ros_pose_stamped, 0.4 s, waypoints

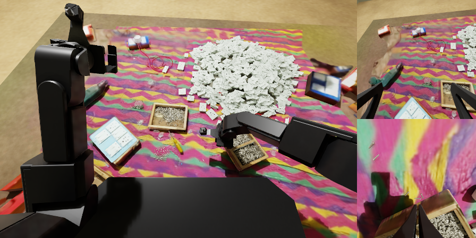R 481 -162 64, -2 2 -100, 98 -17 -2, 3. L 604 266 446, 83 9 -55, 1 -99 -15, 99. Base. Camera 219 24 751, 49 1 -87, 0 -100 -1
right_pose: {position: {x: 0.4807, y: -0.1615, z: 0.0636}, orientation: {x: -0.766, y: -0.643, z: 0.003, w: 0.013}}
right_gripper: {position: 0.0026}
left_pose: {position: {x: 0.6037, y: 0.2657, z: 0.4456}, orientation: {x: -0.879, y: 0.029, z: -0.471, w: 0.068}}
left_gripper: {position: 0.0994}
base: {forward: 0.0000, left: 0.0000, turn_left: 0.000}

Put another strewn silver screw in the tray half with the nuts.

right_pose: {position: {x: 0.4938, y: -0.2025, z: 0.0629}, orientation: {x: -0.770, y: -0.638, z: -0.002, w: 0.013}}
right_gripper: {position: 0.0000}
left_pose: {position: {x: 0.6038, y: 0.2655, z: 0.4453}, orientation: {x: -0.879, y: 0.029, z: -0.471, w: 0.068}}
left_gripper: {position: 0.0993}
